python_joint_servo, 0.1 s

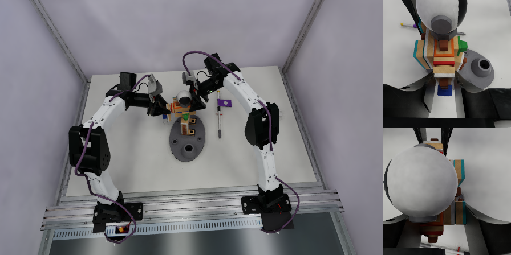R joints 21 127 123 -63 -54 -60, 410 -13 178, -10 84 -54, 100 9 -4, 63. L joints -12 105 84 -32 66 50, 386 83 185, 6 -94 -33, -100 -7 3, 31. Camera -179 4 974, 50 -2 -86, -6 -100 -1
right.servo_j([0.372, 2.216, 2.145, -1.101, -0.940, -1.052])
right.gripper.move(0.063)
left.servo_j([-0.203, 1.838, 1.464, -0.559, 1.147, 0.867])
left.gripper.move(0.031)

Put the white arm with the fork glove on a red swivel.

right.gripper.move(0.022)
left.servo_j([-0.206, 1.842, 1.472, -0.566, 1.141, 0.868])
left.gripper.move(0.071)
